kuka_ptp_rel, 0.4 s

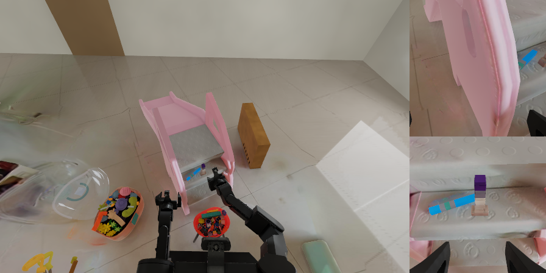R joints -41 16 55 -94 -35 -29 49, 546 -16 498, 76 36 -54, 42 -91 -1, 49. L joints -1 -6 3 112 4 1 -42, 449 238 467, 93 2 -36, 1 -100 -3, 99. Camera -53 45 1550, 67 -1 -75, 0 -100 1

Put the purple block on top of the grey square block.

R: PTP_REL {A1 -0.10, A2 -0.06, A3 -0.15, A4 0.18, A5 0.05, A6 0.25, A7 0.14}
R: GRIP(50.2)
